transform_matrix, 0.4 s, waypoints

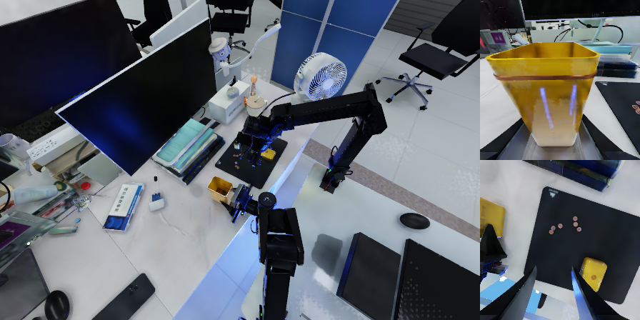R 336 -145 101, 28 12 -95, 33 -94 -2, 51. L 342 42 38, 98 12 -15, 12 -99 0, 58. Camera 153 222 735, 29 -44 -85, -83 -55 0
right matrix: 0.900 0.331 0.283 0.336 0.310 -0.944 0.115 -0.145 0.305 -0.016 -0.952 0.101; gripper: 0.051
left matrix: 0.147 0.124 0.981 0.342 0.015 -0.992 0.123 0.042 0.989 -0.004 -0.148 0.038; gripper: 0.058

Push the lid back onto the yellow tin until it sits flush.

right matrix: 0.935 0.195 0.296 0.323 0.183 -0.981 0.070 -0.200 0.304 -0.011 -0.953 0.076; gripper: 0.076
left matrix: 0.166 0.103 0.981 0.342 -0.011 -0.994 0.106 0.041 0.986 -0.028 -0.164 0.032; gripper: 0.018
